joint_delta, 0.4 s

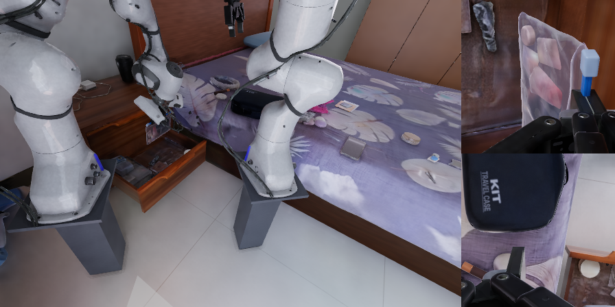R joints -40 -23 47 -126 4 101 -55, 426 -258 706, -13 -22 -97, -82 57 -2, 88. L joints -37 32 6 -135 80 155 -71, 418 113 304, 35 34 -87, 55 68 49, 4. Camera -524 7 895, 73 -24 -64, -22 -97 12

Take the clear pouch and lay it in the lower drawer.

R489514509515499490494501 L500500500500500500500496
